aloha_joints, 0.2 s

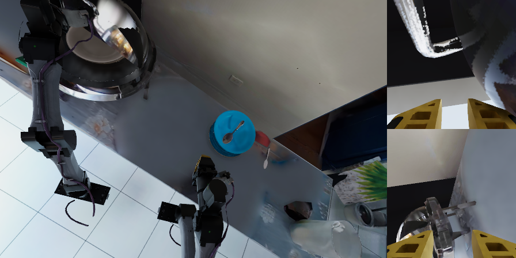R joints 9 29 52 -46 0 90, 208 -194 303, 91 16 -38, -38 -6 -92, 29. L joints 22 112 134 -31 -2 92, 516 447 475, 90 41 -14, -15 -3 -99, 18. Camera -4 0 988, 42 -17 -89, 23 -93 28
[0.380, 1.956, 2.343, -0.532, -0.043, 1.603, 0.20, 0.164, 0.500, 0.904, -0.797, -0.006, 1.568, 0.31]

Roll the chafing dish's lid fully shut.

[0.385, 1.946, 2.351, -0.500, -0.040, 1.608, 0.19, 0.164, 0.500, 0.904, -0.797, -0.006, 1.568, 0.32]
